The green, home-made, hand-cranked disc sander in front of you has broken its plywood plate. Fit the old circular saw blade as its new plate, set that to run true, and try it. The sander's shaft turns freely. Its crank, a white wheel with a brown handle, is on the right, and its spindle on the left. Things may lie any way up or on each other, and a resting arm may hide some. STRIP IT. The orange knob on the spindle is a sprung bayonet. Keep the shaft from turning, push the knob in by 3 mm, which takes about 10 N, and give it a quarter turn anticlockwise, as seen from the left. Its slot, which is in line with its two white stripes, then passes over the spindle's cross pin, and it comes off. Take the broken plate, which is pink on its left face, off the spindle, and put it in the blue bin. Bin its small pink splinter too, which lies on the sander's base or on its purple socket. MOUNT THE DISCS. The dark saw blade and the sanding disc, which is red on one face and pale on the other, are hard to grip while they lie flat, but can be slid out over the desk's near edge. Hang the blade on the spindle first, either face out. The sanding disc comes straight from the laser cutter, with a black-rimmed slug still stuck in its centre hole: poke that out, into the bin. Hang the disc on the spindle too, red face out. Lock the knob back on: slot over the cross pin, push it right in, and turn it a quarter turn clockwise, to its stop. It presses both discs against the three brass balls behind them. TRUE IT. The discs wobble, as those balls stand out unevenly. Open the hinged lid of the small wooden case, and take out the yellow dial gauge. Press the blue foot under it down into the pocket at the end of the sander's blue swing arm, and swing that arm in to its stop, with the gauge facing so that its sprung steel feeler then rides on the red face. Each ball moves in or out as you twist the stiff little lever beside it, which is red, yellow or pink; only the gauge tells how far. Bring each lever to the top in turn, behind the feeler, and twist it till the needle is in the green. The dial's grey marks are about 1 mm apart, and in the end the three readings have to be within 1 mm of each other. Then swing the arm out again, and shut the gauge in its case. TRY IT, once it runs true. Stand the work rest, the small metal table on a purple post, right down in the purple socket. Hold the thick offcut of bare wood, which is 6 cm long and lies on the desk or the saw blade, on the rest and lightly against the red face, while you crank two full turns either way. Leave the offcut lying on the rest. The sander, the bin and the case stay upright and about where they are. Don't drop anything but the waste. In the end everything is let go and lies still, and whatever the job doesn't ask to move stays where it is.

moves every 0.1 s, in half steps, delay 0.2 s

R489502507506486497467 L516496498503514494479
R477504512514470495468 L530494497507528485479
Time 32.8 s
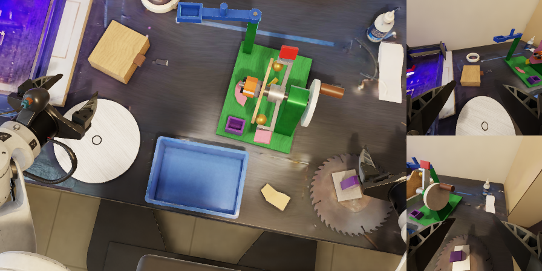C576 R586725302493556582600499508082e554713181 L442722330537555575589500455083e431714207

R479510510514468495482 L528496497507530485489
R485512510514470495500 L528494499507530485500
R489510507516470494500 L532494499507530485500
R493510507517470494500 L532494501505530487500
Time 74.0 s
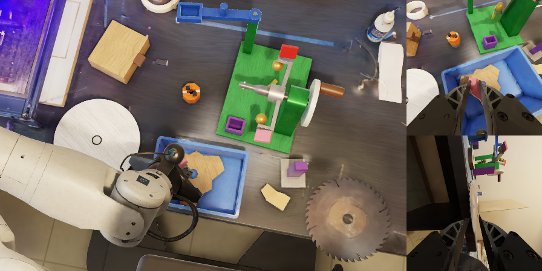C576 R570763245525507597511401504025e590689175 L490749297525587543586500449020e405660289

R510508497505492485500
R510506499505492485500e476506482
R506504499505494489500e473502475
R512504495
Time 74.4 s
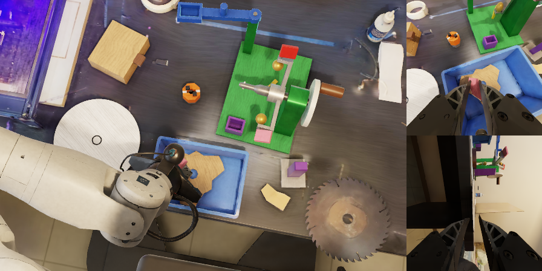C576 R572764244520502598503400501025e588690174 L490749296525587543586500449020e405660289

R504504496
hold
hold
hold
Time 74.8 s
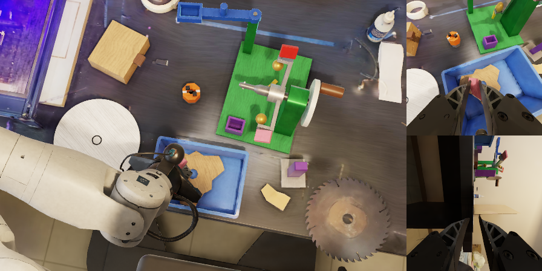C576 R573765244519500598499400500025e585691172 L490749296525587543586500450020e405660289

hold
R501500512 L500500500500500500530
R504500524498500502500 L500500500500500500530
R505496534 L496482498498498500523
R505496534e487500487 L491464495498498502505
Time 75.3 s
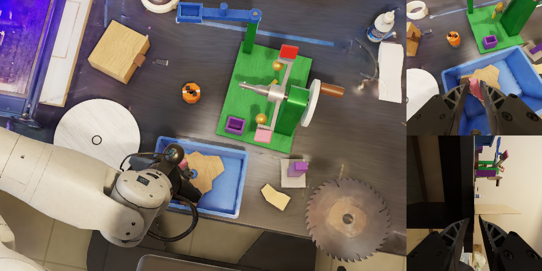C576 R572765245519501598500400501025e585691171 L490749296525587543586500450035e404660289

R505498530e478502482 L493456529492496505500
R510498519500506500500 L492462557487492507500
R506498519 L494458577491488507500
R501498512 L481472572496490500500
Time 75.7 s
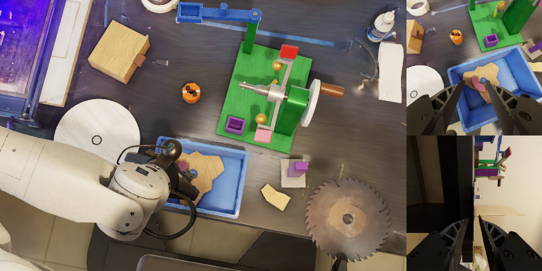C576 R573765251519501598500400501025e584691170 L488744297520591537587500451048e402656288

R503498506 L471484571500492496500e464494467
Re485500488 L460494564500490498500
Re480500484 L455508555500490496500
R504500498 L449518548502492496500
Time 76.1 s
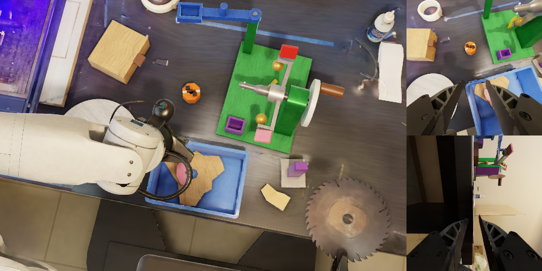C576 R574765253520501598501400501025e583691170 L484740309517592534590500456048e399652285

L442524544502490496500
L444528538498490498500
L439530536494490501500
Re485500488 L444530538494490501500
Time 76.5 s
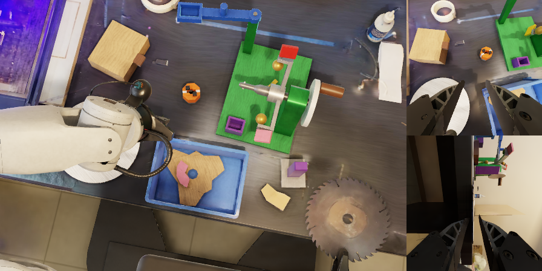C576 R574765253520501598500400501025e581691168 L475743320519591536592497461048e392652278

Re480500486 L442530540492488505500e493514489
R504500498 L444530538488488505500e500514498
L446532538488488505500
L450530537489488507500
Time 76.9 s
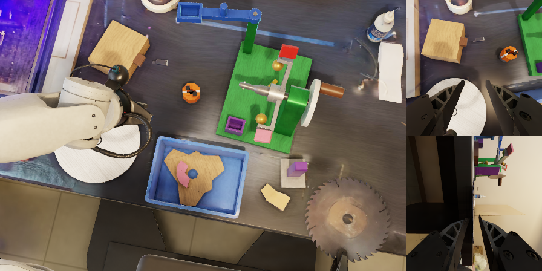C576 R574765253520501598500400501025e579691167 L462750328514594532595497468048e389653274

L461524532488490505500
L469520527490492505500
Re485500491 L474516523492494505500
Re483500490 L482512518492496503500
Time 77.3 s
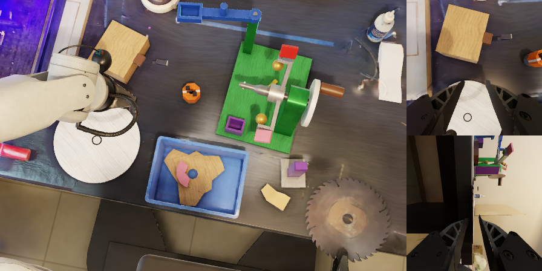C576 R574765253520501598500400501025e578691166 L452755335507597525597499477048e391654276

R504500500 L491514511
L499516506
L500516500
L500514500500498500500
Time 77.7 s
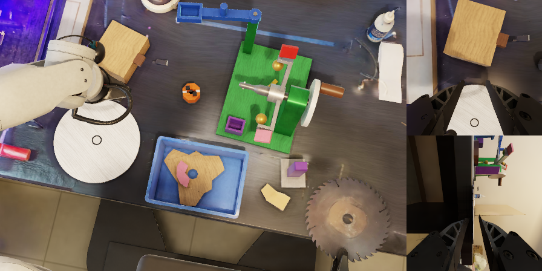C576 R574765253520501598500400501025e577691165 L448758338505598521598500479048e393655278

L500512502
Re485502491 L500510500
Re483502492 L500510502
R504500498 L500510502498500500500
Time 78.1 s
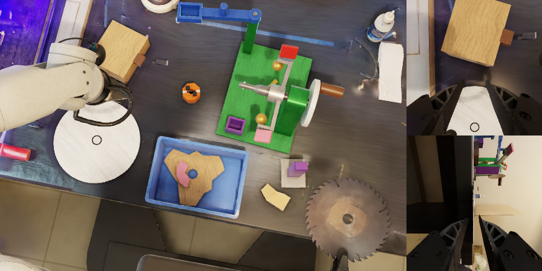C576 R574765253520501598500400501025e576691165 L448761338504598521598500480048e393656279

L500508502
L502504500e500512498
Le500510498
hold
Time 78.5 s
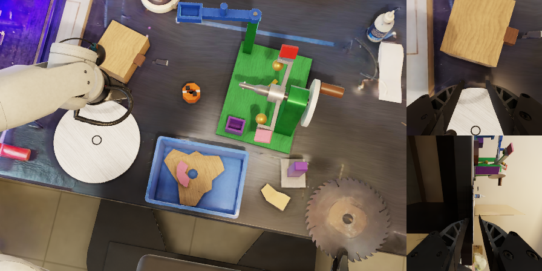C576 R574765253520501598500400501025e575691164 L447763338504598521598500480048e394656280

hold
hold
L502504502
L502508502
L502508500
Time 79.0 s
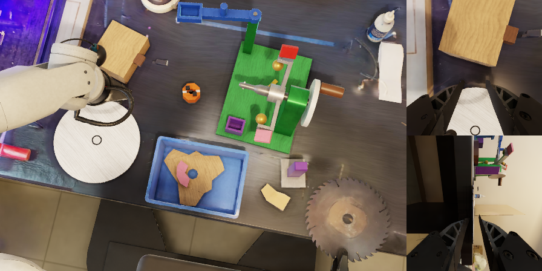C576 R574765253520501598500400501025e575691164 L447763338504598520598500480048e394657279

L502510500
L502510500
L502510500
L500510500
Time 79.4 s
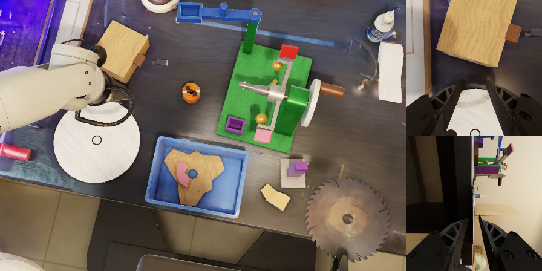C576 R574765253520501598500400501025e575691164 L447764338504598520598500480048e394658280

L500510500
L502510498
L500500500
L500500500
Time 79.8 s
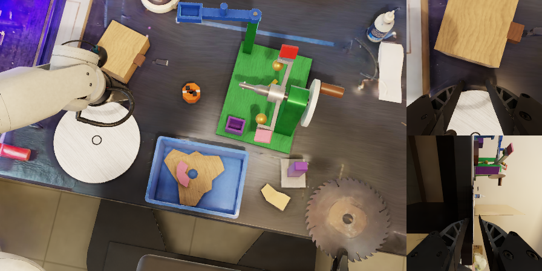C576 R574765253520501598500400501025e575691164 L448765339504598521598500480048e395658280

hold
hold
L499502492
L498502484
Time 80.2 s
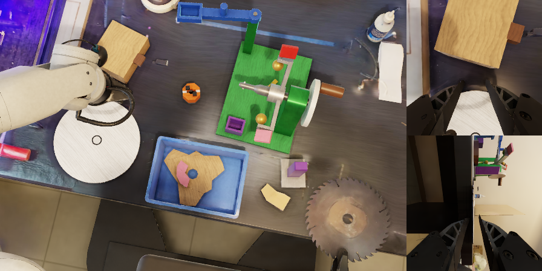C576 R574765253520501598500400501025e575691164 L448765339504598521598500480048e395658280

L495502470
L490504463
L489504455
L489502449
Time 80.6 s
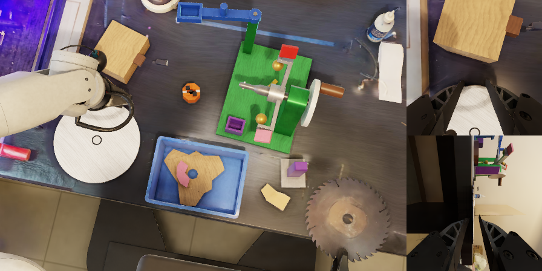C576 R574765253520501598500400501025e575691164 L447765335505598521598500480048e393658278

L488502447
L489504451
L490504461
L493502467
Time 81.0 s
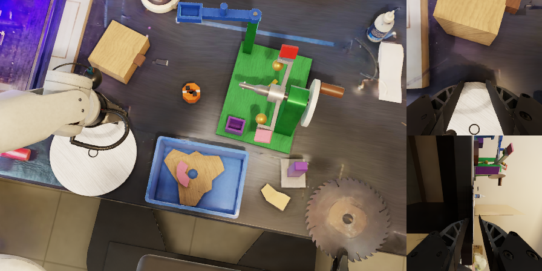C576 R574765253520501598500400501025e575691164 L445765326504598521598500480048e389657273

L494498479
L497496490
L500472504
L503450512
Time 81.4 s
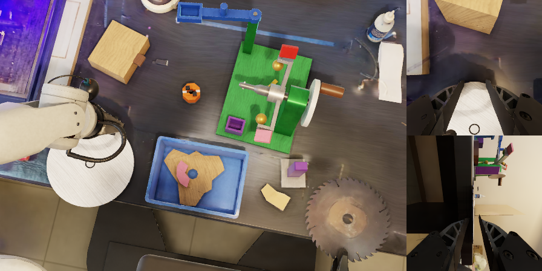C576 R574765253520501598500400501025e575691164 L444765321504598521598500480048e387657270

L504462516e490498485
L503486510e495504490
L500502496
hold
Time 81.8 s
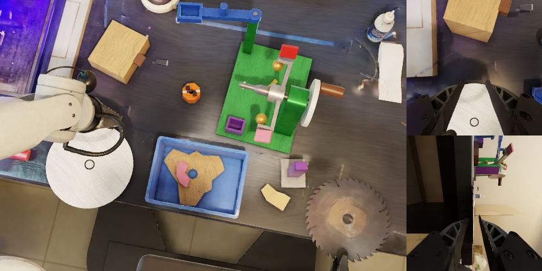C576 R574765253520501598500400501025e575691164 L444759323504598521598500480048e386656268

hold
hold
R500500500500500500475 L511490507508514495500
R500500500500500500475 L521484512513530493500
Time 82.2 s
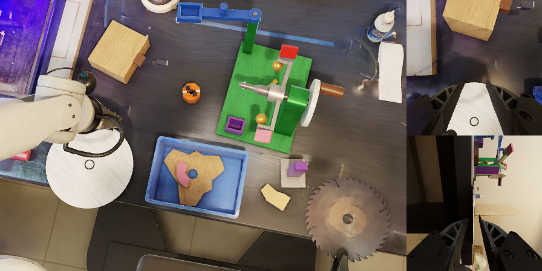C576 R574765253520501598500400501025e575691164 L444759323504598520598500480048e385656268

R500500500500500500489 L523482510511534491500
L523482512511534491500
L522482514513532491500
L521484512511532491500
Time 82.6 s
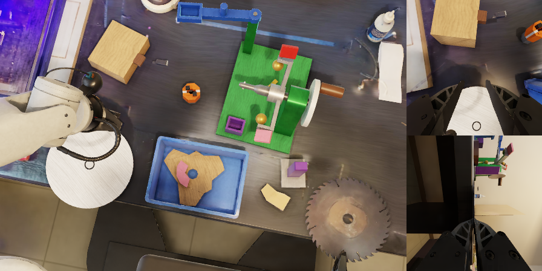C576 R574765253520501598500400501002e575691164 L449756325515595526591497460048e384655265

L521484510511534493500
Re485502493 L520482514511532493500
R500478498494500503499e502470480 L519484512511532491500
R504456498488500503499 L520482514513532491500
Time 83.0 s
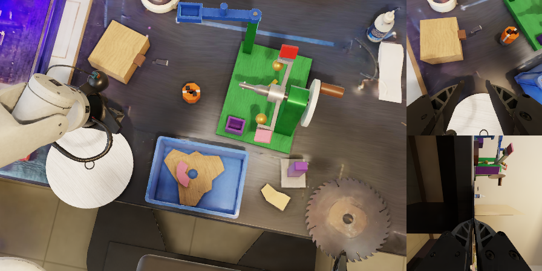C576 R574765253520501598500400501002e575689163 L454753327528592529578496437048e383654262

R500436502490494499499 L518484514511532491500
R495424509496490496499 L520484514511532491500
R497450506498494498499 L509490511508518497500
R495452511505490493499 L511492507506516497500
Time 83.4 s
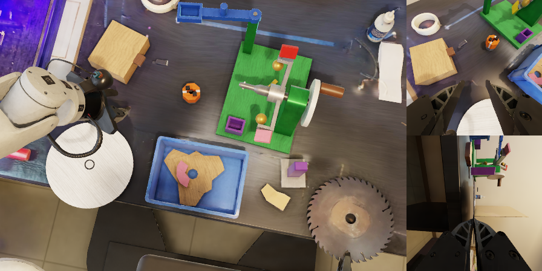C576 R574756253518508598501400508002e580680160 L459749329542586528559497420048e382653262

R494438517511482487499 L517488508509524493500
R494438521511482487499 L513490511508522495500
R494440519511482487499 L513490509508522495500
R492432521513478487499 L519486510509526493500e505510508
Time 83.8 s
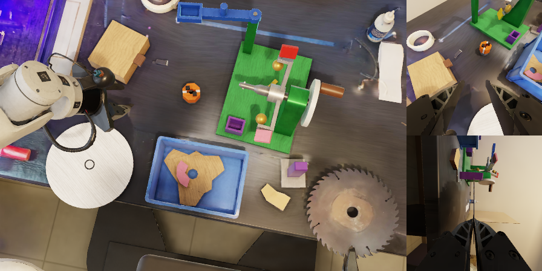C576 R573745255509504600494400505002e587672161 L462747331549583526546500411048e383653262

R494440521511480489499 L513490509508520495500e503510506
R492442523509482487499 L515494507505520493500
R491436529508478483499 L519490506507528493500
R491444527507482487499e542458538 L515490510508522495500
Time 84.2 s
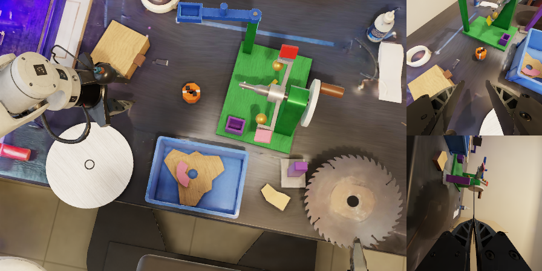C576 R572733259495497600485401497002e595664165 L465744333557579522531504405048e383654264

R489448531505482485499 L515488512510520495500
R486444538504478483499 L519484512511526493500
R503448532505488485499 L515488510508522495500
R504450538504488483499 L515488510508522495500
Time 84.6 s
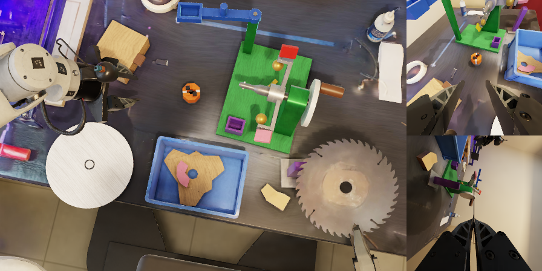C576 R568723265478496598476403491002e597657166 L469742334564575516513509401048e385655267

R489448547502480480499 L519486510509526493500
R492450541502484484499e474508483 L515488510508520495500
R488452541500484484499e483508490 L515488510508522495500
R485450552498484480499 L519486512509526493500
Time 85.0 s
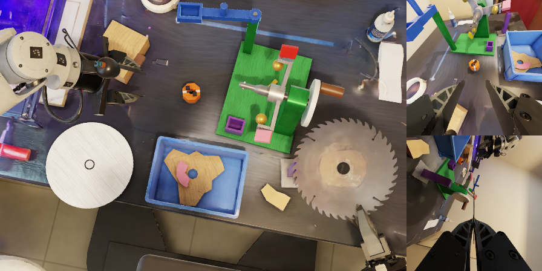C576 R567715273466500594465407487002e588656157 L472740335569572508497514401048e388656271

R484452544502486484499 L517488512508520495500
R478458540499484486499e498520500 L517488510508520495500
R473460547492482483499e498530502 L517486510509526493500e520516522
R479450546498486484499 L515488510510522495500e518516520
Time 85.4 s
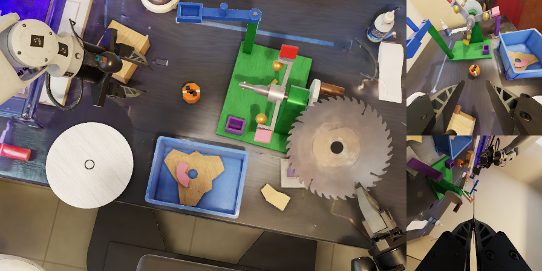C576 R564707281456508590456411486002e588657157 L475737337573568500482520404048e391657276

R472454545496486484499 L509498505504510498500
R465458550492486481499e523536528
R464456544494486483499e519548528
R463452546496488484499
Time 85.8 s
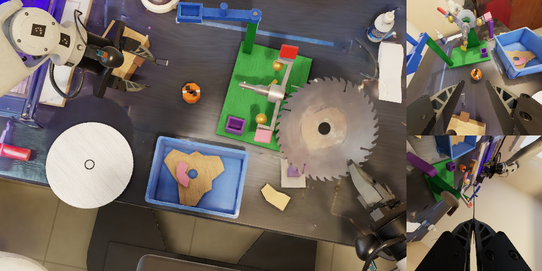C576 R559702290449521584447416488002e590661161 L477735338575566495471526408048e393659279

R457458549492486483499
R458462539492486485499
R455464535492490483499e551500567
R448462538488492483499e557488585
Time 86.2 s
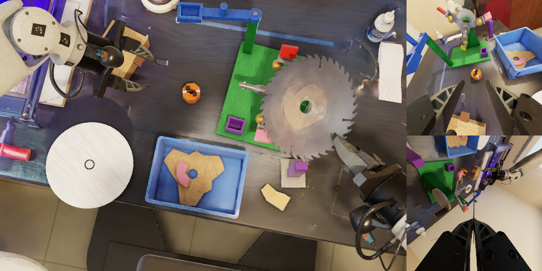C576 R552695299445533577438422489002e599665170 L477735338575566495471526408048e394659279

R443458534490490485499
R445464530492492483499
R441466528490494483499
R434466527488494483499
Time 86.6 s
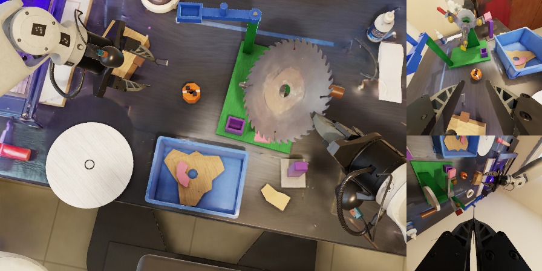C576 R542689306446547570430429494002e610661187 L477735338575566495471526408048e394659279

R461476516495496490499
R462480518495498488499
R448484523488502483499
R444480520492498483499
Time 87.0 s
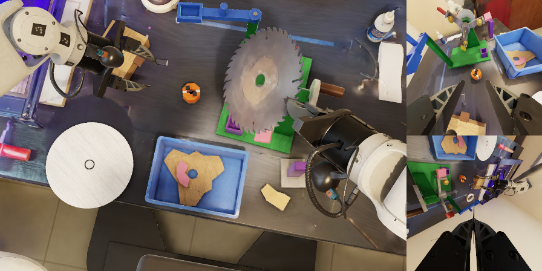C576 R532685310450558564423436498002e616649208 L477735338575566495471526408048e394659279

R444490520492500481499
R438500522490506477499
R446500518494502481499
R455516517494506479499
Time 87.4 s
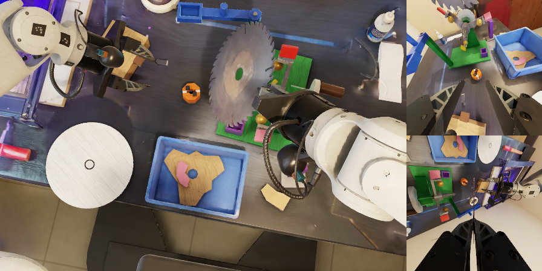C576 R521684314460570559415447505002e613633230 L477735338575566495471526408048e394659279

R456534521491512473499
R461526512494504481499e429444572
R480536516496506482499e435460555
R492554523497512474499
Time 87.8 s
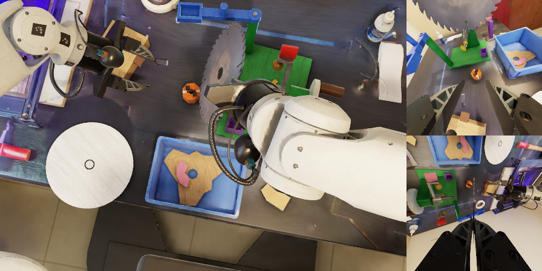C576 R511689317475579555408462513002e599620251 L477735338575566495471526408048e394659279

R491548513496506480499
R497548514496506482499
R508558521498508480499
R506564517496506480499
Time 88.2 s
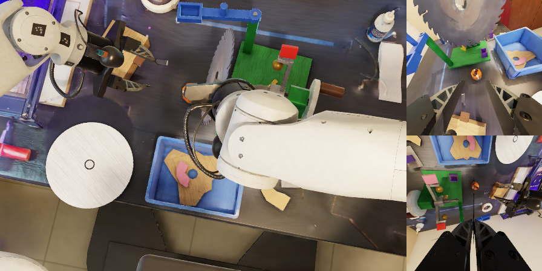C576 R509699320490584554405476519002e586615262 L477735338575566495471526408048e394659279

R505540512499506486499
R503530510499504490499
R505532512499504490499
R505532510499504490499
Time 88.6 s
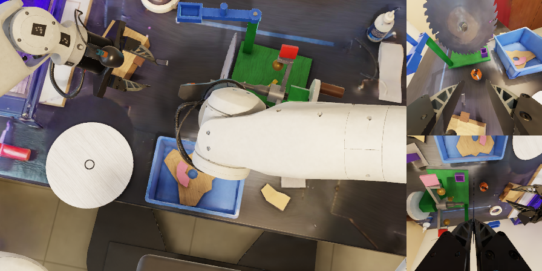C576 R510709323502585552403488523002e576616270 L477735338575566495471526408048e394659279

R503526508499504490499
R503520508501504492499
R503514508
R503512506500502496499
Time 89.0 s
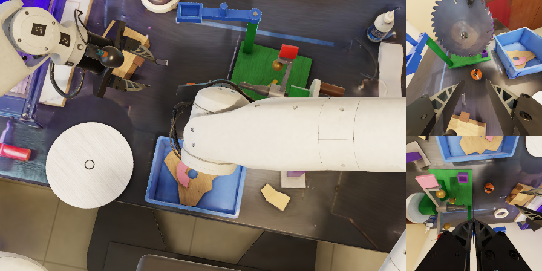C576 R511715324510585551404495526002e571618274 L477735338575566495471526408048e394659279

R503510506
R502508504500502496499
R502508504
R500508504502502498499
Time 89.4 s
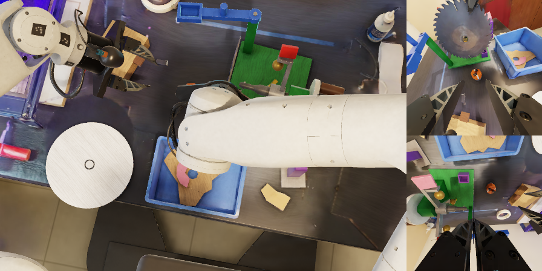C576 R511718325513585551404498527002e568619276 L477735338575566495471526408048e394659279

R501508506502502496499
R500504504
hold
hold
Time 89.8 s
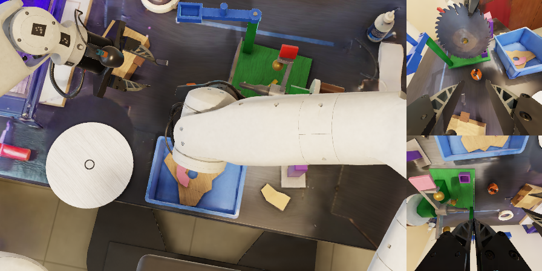C576 R511720325515585551404500528002e566619277 L477735338575566495471526408048e394659279

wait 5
R504498500
R508498497
R510498497
R510498497
R510498497
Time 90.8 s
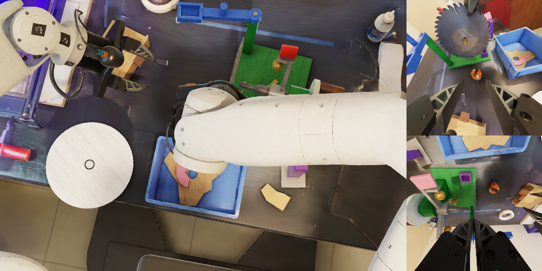C576 R513719325516585551404501528002e566619276 L477735338575566495471526408048e394659279

R508498495
R508498495
R508500495
R508500497
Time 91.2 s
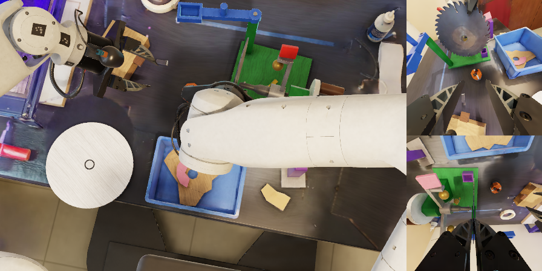C576 R515719325516584551404501529002e568619275 L477735338575566495471526408048e394659279

R508500497
R508500497
R508500495
R508500495
